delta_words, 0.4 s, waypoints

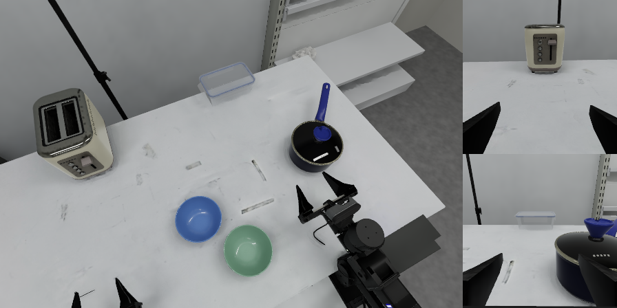R 226 648 256, -45 -1 89, 89 1 45, 88. L -302 653 -9, -40 8 91, 92 -1 40, 88. Camera 763, 0 88 47, 100 0 0

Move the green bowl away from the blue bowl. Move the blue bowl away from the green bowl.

R left 20 up 1 near 20 tipnear 8 ccw 8 tipright 6 close 40 L right 29 up 3 away 31 tipnear 11 cw 7 tipright 4 close 40
